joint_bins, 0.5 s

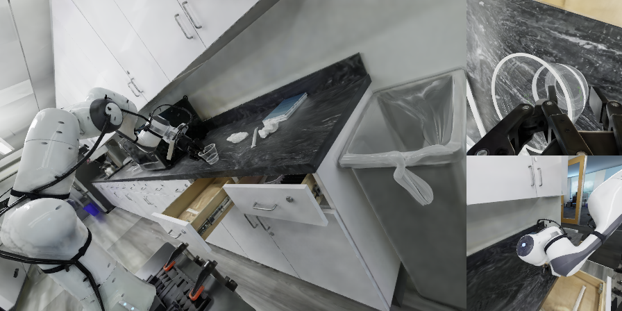R joints 19 47 26 -81 -50 102 43, 600 316 38, 17 -53 -83, -25 79 -55, 41. Camera 122 -694 324, 50 81 -31, 62 -58 -53

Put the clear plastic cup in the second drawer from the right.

126 128 131 128 126 127 129 117
